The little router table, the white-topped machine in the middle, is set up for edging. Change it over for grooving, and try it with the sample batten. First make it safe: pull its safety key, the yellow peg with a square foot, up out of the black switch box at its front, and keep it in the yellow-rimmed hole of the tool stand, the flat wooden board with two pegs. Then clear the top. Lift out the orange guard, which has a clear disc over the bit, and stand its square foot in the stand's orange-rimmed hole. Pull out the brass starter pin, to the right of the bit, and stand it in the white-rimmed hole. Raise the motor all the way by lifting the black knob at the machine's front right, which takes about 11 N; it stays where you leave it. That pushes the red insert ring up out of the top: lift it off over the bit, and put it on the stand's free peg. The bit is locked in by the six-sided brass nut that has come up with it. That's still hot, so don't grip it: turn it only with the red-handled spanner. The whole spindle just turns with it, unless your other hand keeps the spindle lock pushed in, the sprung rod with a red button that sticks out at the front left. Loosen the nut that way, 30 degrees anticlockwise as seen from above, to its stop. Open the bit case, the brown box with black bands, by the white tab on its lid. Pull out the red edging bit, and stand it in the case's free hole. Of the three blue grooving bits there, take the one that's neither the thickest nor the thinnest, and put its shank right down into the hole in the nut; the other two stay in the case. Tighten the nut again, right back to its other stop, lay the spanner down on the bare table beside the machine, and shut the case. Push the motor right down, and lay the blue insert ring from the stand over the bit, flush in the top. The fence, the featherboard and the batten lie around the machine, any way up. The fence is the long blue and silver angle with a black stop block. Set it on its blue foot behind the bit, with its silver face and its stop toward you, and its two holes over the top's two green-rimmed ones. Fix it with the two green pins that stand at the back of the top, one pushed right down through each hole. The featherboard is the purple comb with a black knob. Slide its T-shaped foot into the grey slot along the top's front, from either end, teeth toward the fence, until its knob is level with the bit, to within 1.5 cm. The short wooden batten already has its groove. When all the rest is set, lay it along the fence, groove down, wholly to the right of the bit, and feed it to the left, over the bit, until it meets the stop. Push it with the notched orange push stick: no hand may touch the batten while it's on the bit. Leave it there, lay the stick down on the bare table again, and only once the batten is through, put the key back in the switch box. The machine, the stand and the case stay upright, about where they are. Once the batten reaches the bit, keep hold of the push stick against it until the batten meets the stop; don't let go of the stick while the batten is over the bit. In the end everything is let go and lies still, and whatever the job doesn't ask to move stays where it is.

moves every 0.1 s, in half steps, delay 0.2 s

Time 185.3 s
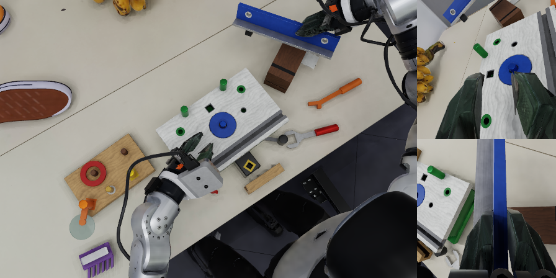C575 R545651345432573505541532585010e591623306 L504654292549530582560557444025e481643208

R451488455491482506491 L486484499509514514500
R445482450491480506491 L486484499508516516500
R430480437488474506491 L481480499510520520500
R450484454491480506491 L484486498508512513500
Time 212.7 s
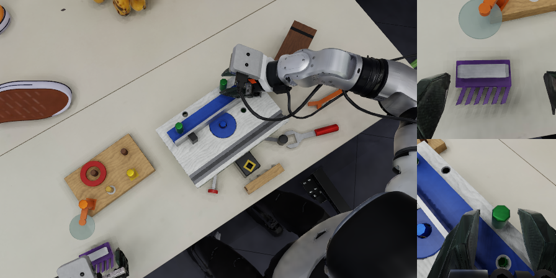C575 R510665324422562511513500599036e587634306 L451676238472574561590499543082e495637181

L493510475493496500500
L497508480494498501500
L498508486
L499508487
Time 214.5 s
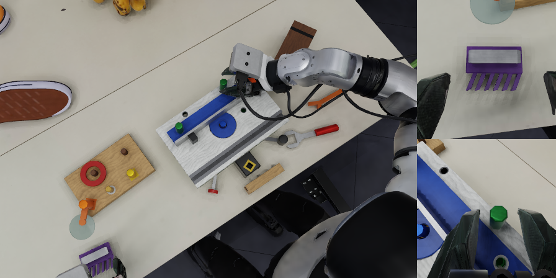C575 R510665325422562511514499599029e587634306 L450678234471576558589500545082e496636180

R500500500498500499486
R501502498498500499486
R501502498500500500486
hold
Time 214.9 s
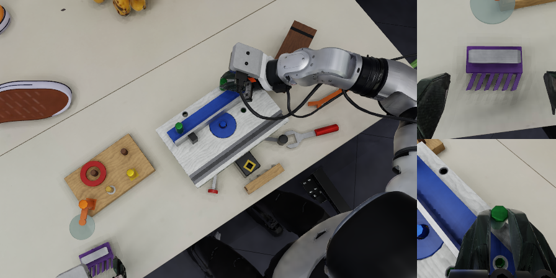C575 R510665325423562511514499599015e586634306 L450678234470576558589500545082e496636180

hold
R499492502
R498484503
R498476503
R499472502
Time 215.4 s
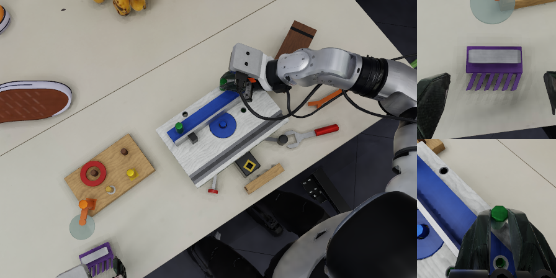C575 R509665325423562511514499599015e586633306 L450678234470576558589500545082e496636180

R500468503
R500468503
R499458502
R499448502
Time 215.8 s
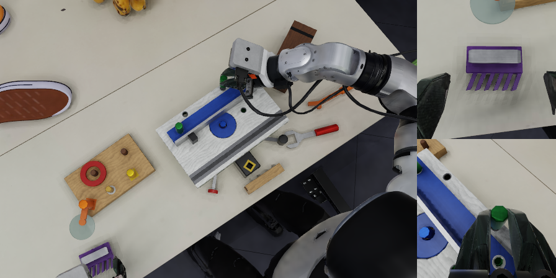C575 R509661325423563511513499599015e586631307 L450678234470576558589500545082e496636180

R517454500
R534468500
R538476495
R527480490496498502490
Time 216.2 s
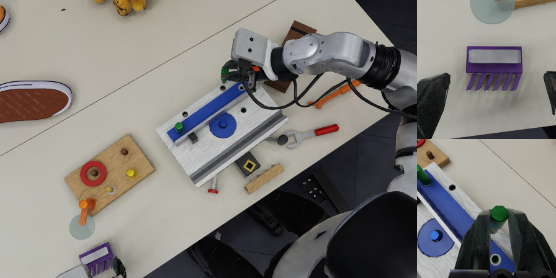C575 R511653326423562512514498599015e586627307 L450678234470576558589500545082e496636180

R520494490
R516504495
R514510495
R508506496
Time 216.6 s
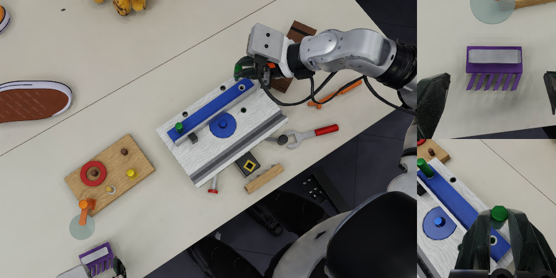C575 R516652325423563512515499599015e591626306 L450678234470576558589500545082e496636180

R510506497
R510506497
R508502499
hold
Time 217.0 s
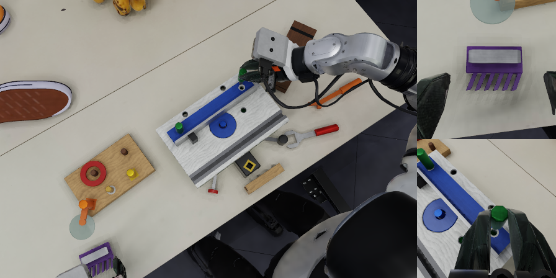C575 R519654325423563512514500599015e594626305 L450678234470576558589500545082e496636180

hold
hold
hold
hold
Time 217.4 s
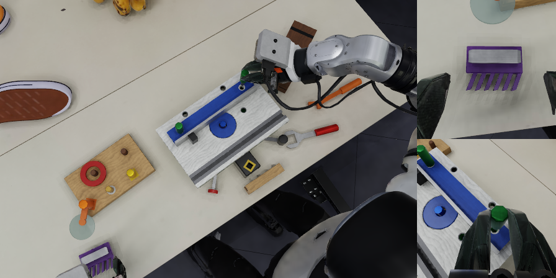C575 R519654324423562511514499599015e595627304 L450678234470576558589500545082e496636180

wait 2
R501506496
R501512491
R500514493
R500512497
R500512500
R500514500
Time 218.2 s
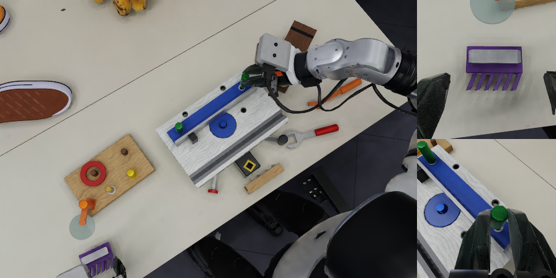C575 R520656323422562511514501599015e596627304 L450678234470576558589500545082e496636180

R499516502
R498518503
R499516502
R502522501
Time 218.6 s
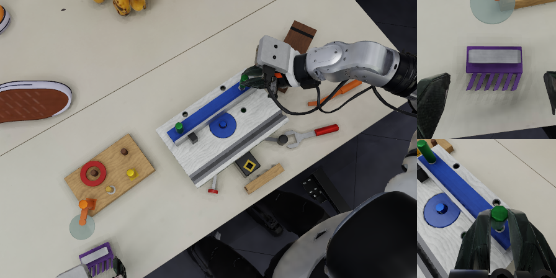C575 R519657323421561510514501599015e596628304 L450678234470576558589500545082e496636180

R504528501
R503526500
R507526497497500493490
R507526497497502490490
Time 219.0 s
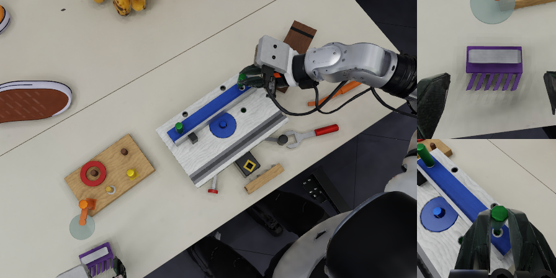C575 R518657324420558511514500599015e596629304 L450678234470576558589500545082e496636180

R508526496497500490490
R510526497497500490490
R510526497497500490490
R508524499497502490490
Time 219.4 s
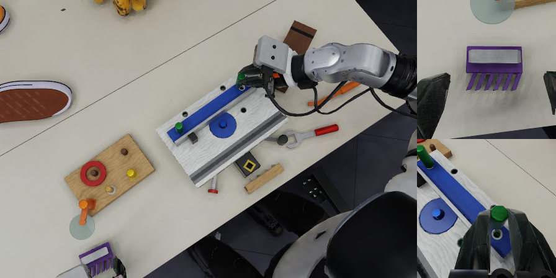C575 R518657324419558512514499599015e596629304 L450678234470576558589500545082e496636180

R510522497496502492490
R510522497496500492490
R508522496496500492490
R510522497496500492490
R510522497496502492490
R510522497496502492490
R510522497496500492490
R510522497496500492490
R510522497496500492490
R511518498496502492490
R512516497496502492490
R514512498496502492490
R516510499497500490490
R516508499499500492490
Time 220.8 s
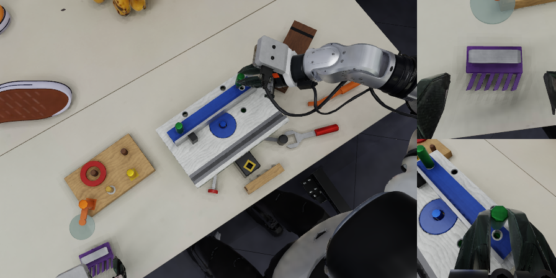C575 R518657324419558512514499599015e596629304 L450678234470576558589500545082e496636180

R514506501499502494490
R512506501
hold
R499492504
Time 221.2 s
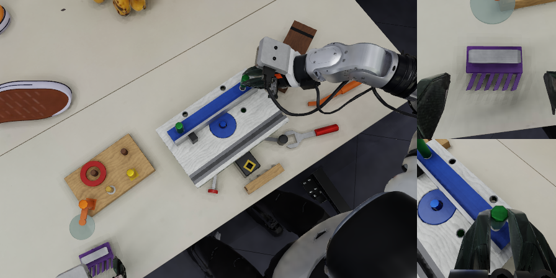C575 R520659323422562511514500599015e597629304 L450678234470576558589500545082e496636180

R499492504
R498496503
R495498504
R495500504
R493502503
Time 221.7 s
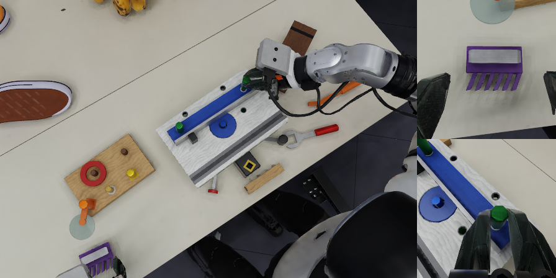C575 R521659323422562511514500599015e597629304 L450678234470576558589500545082e496636180

R494502501
R496500499
R496500499
hold
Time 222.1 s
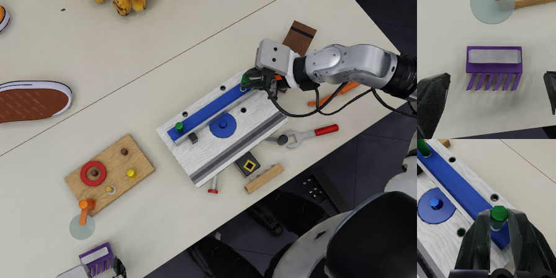C575 R520660323422562511514500599015e597629304 L450678234470576558589500545082e496636180

hold
hold
R498504499
R500510500
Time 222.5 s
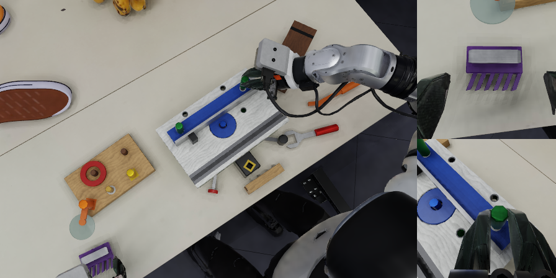C575 R520660324422562512515500599015e596629304 L450678234470576558589500545082e496636180

R500514500
R502518501
R502514501
R503508500
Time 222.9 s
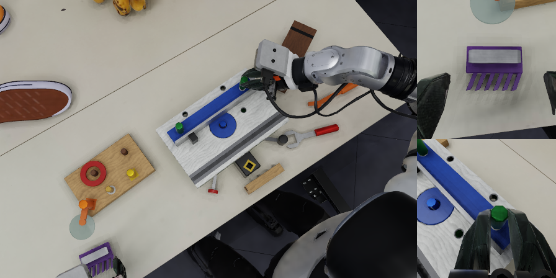C575 R520661324422561512515500599015e597630304 L450678234470576558589500545082e496636180

R503504500
hold
R503502500500500497514
R503502500500500497514
R503502500498500499511
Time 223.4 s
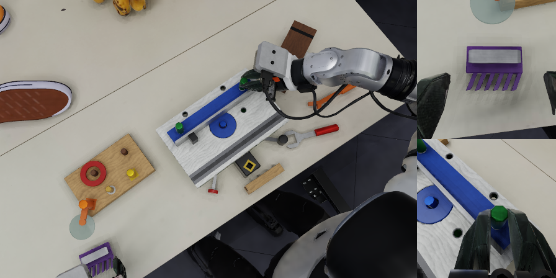C575 R520662324422561512514500599015e597631304 L450678234470576558589500545082e496636180

R497496500
R497496500
hold
hold
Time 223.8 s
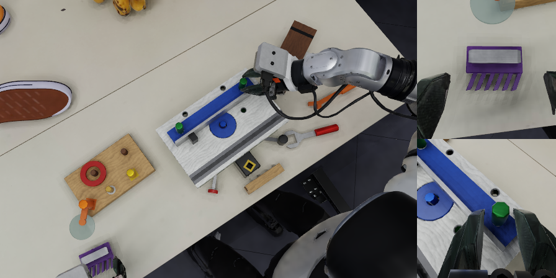C575 R520663324423562511514500599027e597630304 L450678234470576558589500545082e496637181

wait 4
R511482498 L496516509
R521470498 L491528516
R525466493 L490536517
R519470491 L492534511
R516476492 L494528508
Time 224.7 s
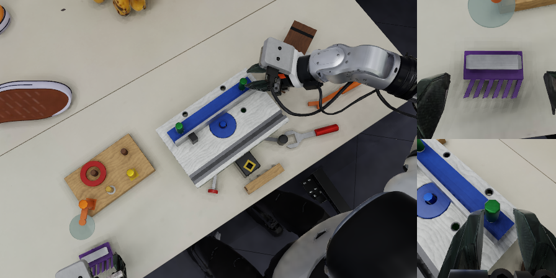C575 R523660325422562513516499599027e599629303 L449680236471575559589500545082e495638182

R513480492 L494522508
R512484494 L494518508
R510486493 L495518506
R511486495 L495516506
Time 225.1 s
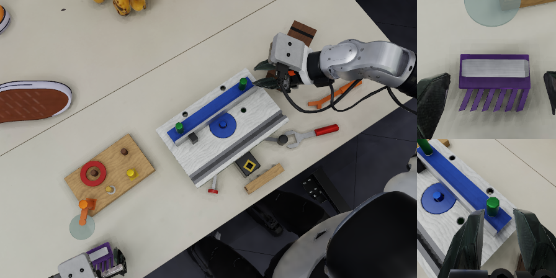C575 R525655324422562512515499599027e601626302 L448684238471576558589500545082e494639184

R511486495 L495516506
R510488497 L495514506
R505494496 L498510503
R502498497 L500506500
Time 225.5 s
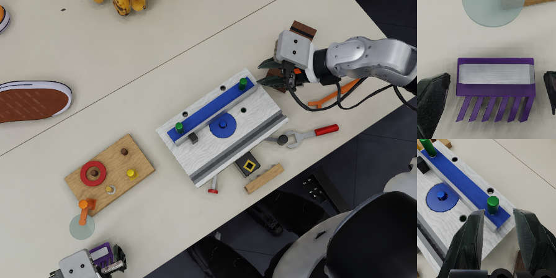C575 R527653324422561512515499599027e602624301 L447686239471576558589500545082e493640185

L499502502
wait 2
L497500500
L496500499
L497500500500502500460
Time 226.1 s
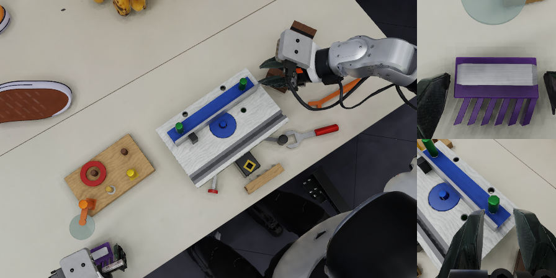C575 R528652323422562512515500599027e603624301 L447687239471576558589500545082e493641185

L499500502500502500460
L500500500500502500460
L500498500500500500460
L500498500500500500460
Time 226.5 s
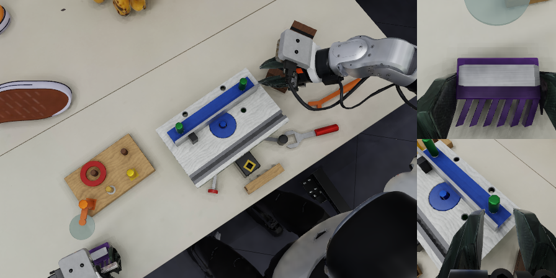C575 R528652323422562512515500599027e603624301 L447687239471576558589500545064e492641185

L500500500500500500460
hold
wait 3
R497496490488496506511 L500492500
R494492481475490514511 L500484500
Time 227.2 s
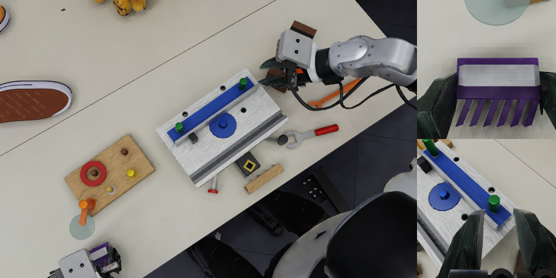C575 R528652323422562512515500599027e603624300 L447687239471576558589500545064e492641185

R492488474465488521506 L500464500
R492486477462488525500 L502448504
R490484476462488525500 L520448520514508505490
R489484477462488525500 L539456535526516512490
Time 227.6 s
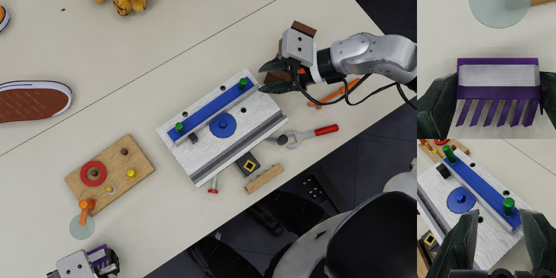C575 R527651319417555496507519598037e603625300 L446683238470577556589502545064e493640184

R488484476462488525500 L549454548536522519490
R490484476462488525500 L547450551538522523490
R490484476462486525500 L546450548536522526490
R490484476462486525500 L548454547537522524490
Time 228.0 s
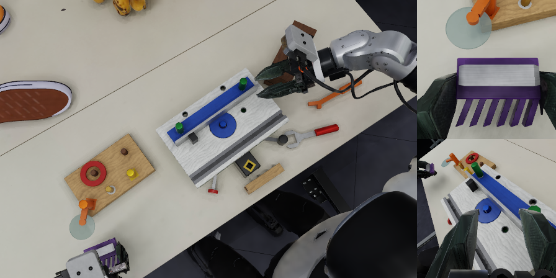C575 R525649315411542480497538593037e603627301 L453678243472567569592500538064e497641181

R490486476461488523500 L552456545535522523490
R494486478462488522500 L552456545535522523490
R493486475462488522500 L556460545534524522490
R493488475461486523500e484546501 L557464544534524522490
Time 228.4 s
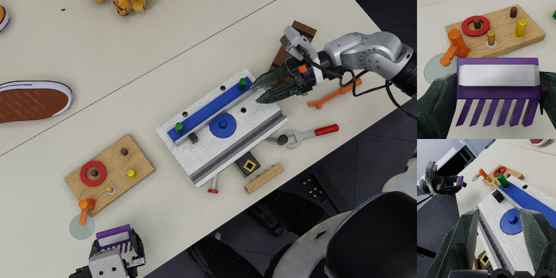C575 R524647310409521464482558579037e601633301 L462669251473544586596507526064e504647179

R493488475459486522500e484552498 L560464543534524522490
R495486476462486522500 L562464545535524520490
R497484480466488520500 L562462545535524520490
R495486476463488520500 L563464543535524520490
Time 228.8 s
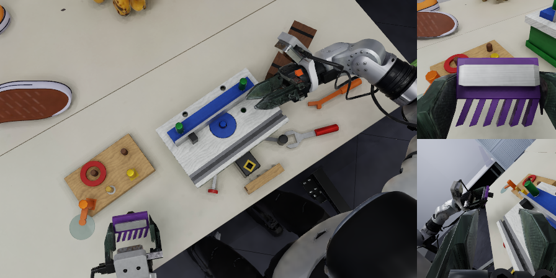C575 R522645306411501455469571564037e599639302 L469664257480525595598514517064e509652179

R495484476461486523500 L564464544535524520490
R494486474461486523500e477550488 L567464544535524520490
R496488475460486521500e475554484 L566466543535524520490
R496488475462486522500 L565468540533524519490
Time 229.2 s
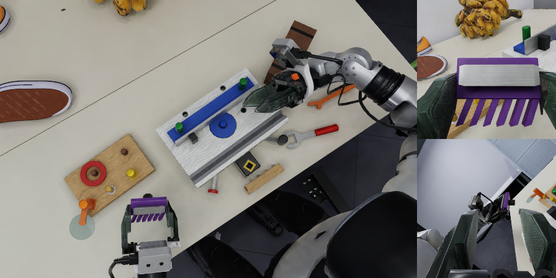C575 R521643303415479451455577545037e595645301 L479657265490503599597524509064e512658183

R496486478465486521500 L565466540534526517490
R494488474463486520500 L565466540534526517490
R498492482475490514500 L567468541534524517490
R499498487486494505500e486526485 L568468539534524517490
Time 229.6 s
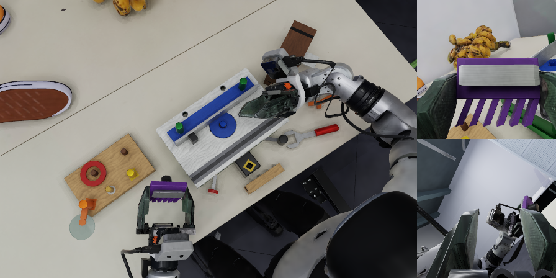C575 R520640299423457452442578524037e591653298 L488651272504482598594535502064e512664189

R500502493494496501500e488522486 L569468540534526517490
R499502494 L569466538534526517490
R500504497 L569468538534526517490
R499504494 L570468536533526516490
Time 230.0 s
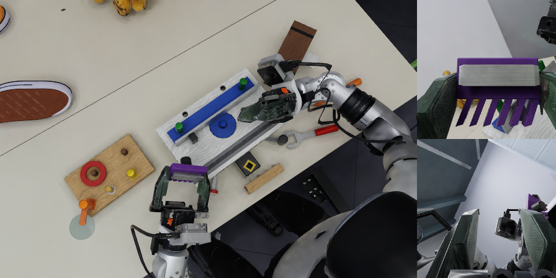C575 R519639297427449454437576515037e589657296 L497645278519464591589546499064e511670198

R497504493 L551480525522518511490
R499502494 L549482521520518510490
R499502494e490514490 L546480521520518510490
Re490514490 L548474522522518511490
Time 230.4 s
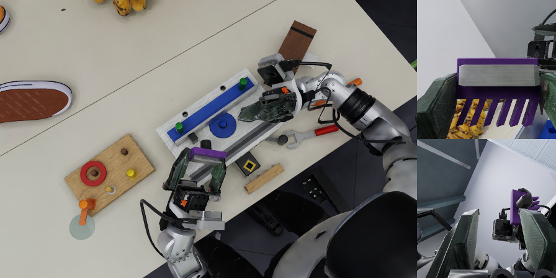C575 R519640297427449454438577515037e588657296 L505641284532453582584555498064e510672208

L537484514515514506490
L535486510514512505490
L535486510512512504490
L535484510512514504490
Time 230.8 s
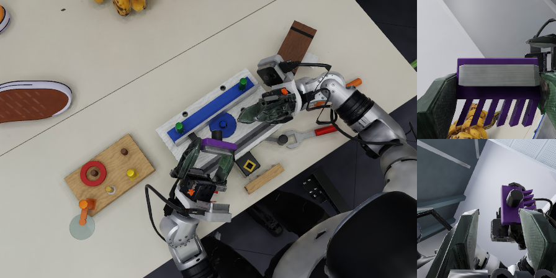C575 R519640297427450454438577514037e588659295 L509638287540448575580560499064e509673214

L532486511512512504490
L530486509512512504490
L530484509512512504490
Re492510494 L531484508510512503490
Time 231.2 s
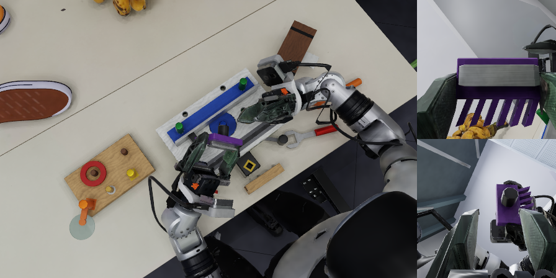C575 R519640297427450453438577514037e587659294 L512637289544445571578563499064e508673218

Re490510493 L526486504509510501490
L523490502506508502490
L520492500504508501490
L520490500506508499490
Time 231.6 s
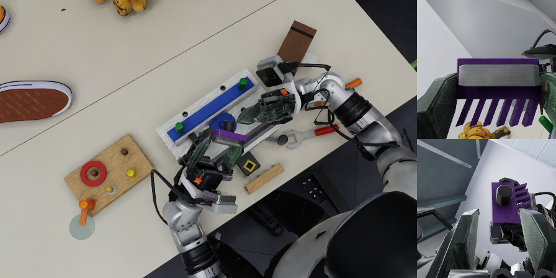C575 R519640297427449454437577514037e586660294 L513636290547444568577564500064e508673221

L518490498504508498490e510502510
L517490500504506498490
L511492498
L504494498
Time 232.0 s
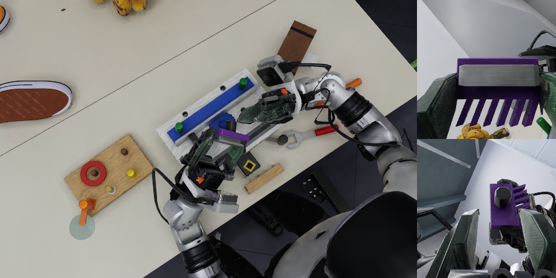C575 R519640297427450453438577514037e586660294 L515636290549444566576565498064e509673221

L503496500
L503496500
hold
hold
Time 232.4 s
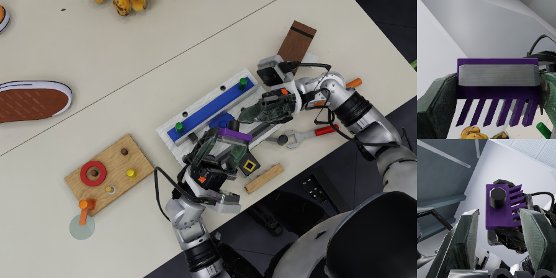C575 R519640297427450453438577514037e586660294 L516635290549443566576565499064e509673222

hold
hold
R487492493
R479486488502500501500
R477478484
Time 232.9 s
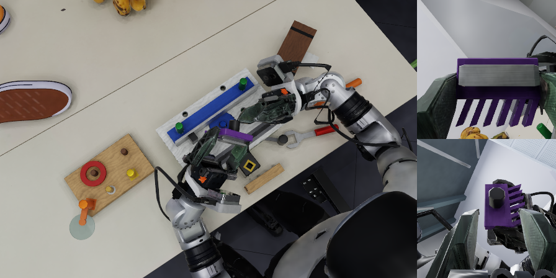C575 R519640297427450454438577514037e586660294 L516635290549443566576565499064e509673222

R482476484
R484478488502498504500
R487480491
R487484491e479506495
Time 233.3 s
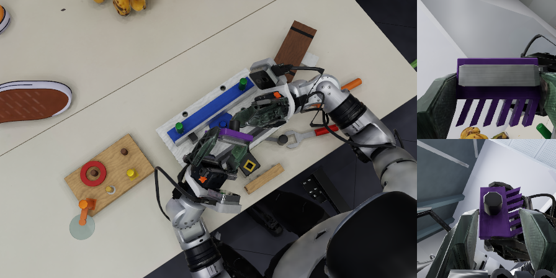C575 R515638294427451453438577515037e584661293 L516635290549443566576565499064e509673222

R487486491e479510492
R488486489
R490490493
R495492494
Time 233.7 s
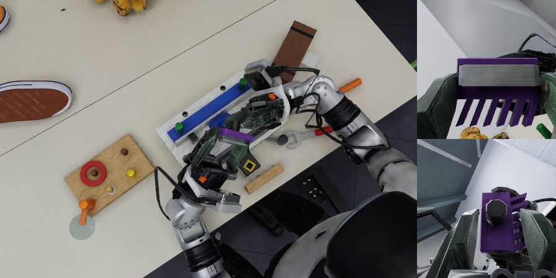C575 R513636293428449453437576514037e581662292 L516635290549443566576565499064e509673222

R499492494
R501492496
R502492497
R501492498
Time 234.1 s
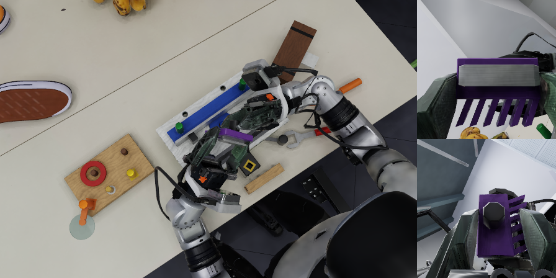C575 R512636292427451453438577516037e580662292 L516635290549443566576565499064e509673222

R501492498
R501494498
hold
hold
R501498498
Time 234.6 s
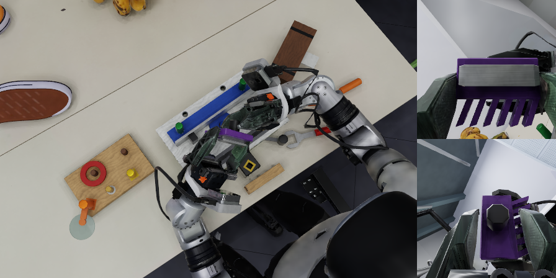C575 R512635292428450452437576515037e580662292 L516635290549443566576565499064e509673222

R501498498
R501498498500498503462
R500500500500500500462
R500502500500500500477
R500500500500500500483
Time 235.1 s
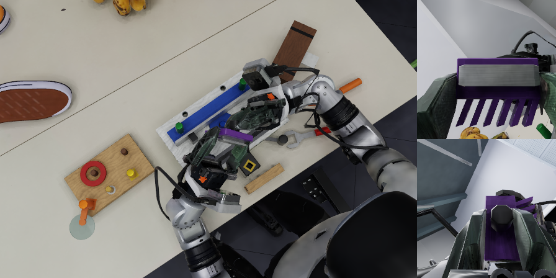C575 R512634292429449452436576515021e580662292 L516635290549443566576565499064e509673222

R500502500500500500483
R500502500500500500483
hold
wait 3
L499500502500500500519
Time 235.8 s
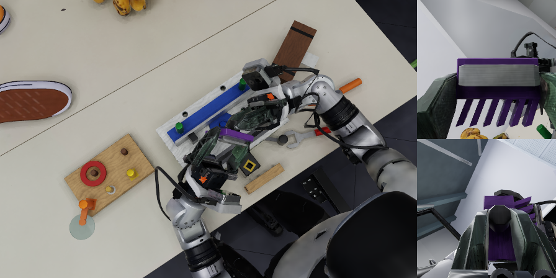C575 R512634292429449452436575515018e579662292 L516635290549443565576565499064e510673222

L499500502500500500519
L500500500500500500516
hold
hold
